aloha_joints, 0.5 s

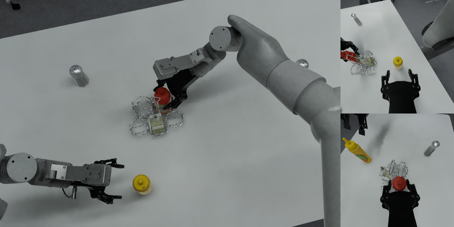R joints 74 21 -103 -42 49 -11 67, 495 -38 103, -17 69 -70, 97 24 0, 55. L joints -52 67 74 -106 -30 4 -64, 286 134 154, -20 -68 -71, -96 28 0, 69. Camera 172 23 1030, 28 -7 -96, -24 -97 0
[-0.908, 1.177, 1.299, -1.845, -0.530, 0.061, -1.112, 0.98, 1.292, 0.362, -1.805, -0.739, 0.860, -0.198, 1.173, 0.78]

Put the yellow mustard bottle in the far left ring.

[-0.886, 1.100, 1.364, -1.840, -0.490, 0.084, -1.015, 0.99, 1.340, 0.392, -1.866, -0.756, 0.917, -0.215, 1.187, 0.79]
